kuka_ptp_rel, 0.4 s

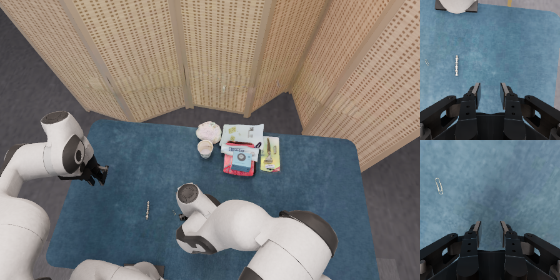R joints 22 6 25 -155 -5 157 -18, 261 46 58, -4 -3 -100, 42 -91 1, 27. L joints -12 -23 32 -139 16 103 142, 329 413 273, -26 -3 -96, -8 100 -1, 29. Camera 71 -30 1185, 44 3 -90, 6 -100 0

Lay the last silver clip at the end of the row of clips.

R: PTP_REL {A1 3.91, A2 4.47, A3 -0.82, A4 6.17, A5 -5.21, A6 -0.58, A7 3.31}
R: GRIP(26.7)
